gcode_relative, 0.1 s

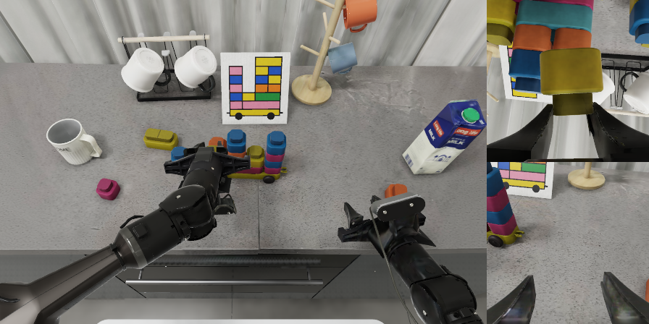R 263 -244 135, 88 16 -45, 20 -98 3, 59. L 369 66 181, 87 -6 -49, 0 99 -12, 24. Camera -3 5 697, 55 -1 -84, 0 -100 1

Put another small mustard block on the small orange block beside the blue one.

T1 G91 G1 X0.0 Y0.0 Z0.0 A0.0 B0.0 C0.0 S60.4
T2 G91 G1 X2.0 Y-0.8 Z-2.3 A0.1 B0.2 C-0.1 S0.0
